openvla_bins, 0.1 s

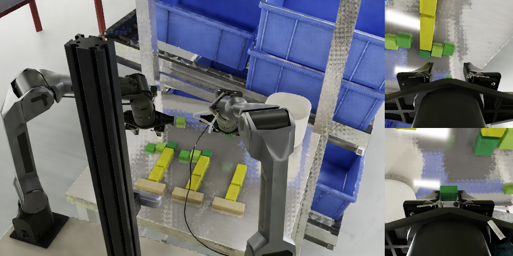R 112 6 1293, 14 27 95, -97 -16 19, 26. L -131 9 1263, 2 47 88, -100 -6 5, 54. Camera 887, -1 -78 -62

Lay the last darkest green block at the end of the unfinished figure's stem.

134 136 122 128 130 131 46 139 119 148 127 127 128 160
